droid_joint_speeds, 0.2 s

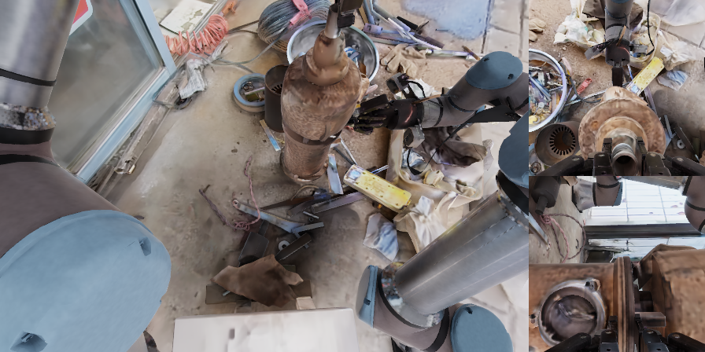R joints 67 -69 103 -38 -28 -85, 476 -190 237, -7 100 -4, 1 4 100, 19. L joints -122 -117 -31 -115 80 -125, 468 -109 508, 2 -19 -98, -100 -6 -1, 26. Camera 79 4 754, 41 1 -91, 2 -100 -1

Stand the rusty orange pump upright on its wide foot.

[0.02, 0.00, 0.01, -0.02, 0.01, 0.00, 1.00, 0.01, 0.02, -0.04, 0.01, 0.00, 0.00, 1.00]
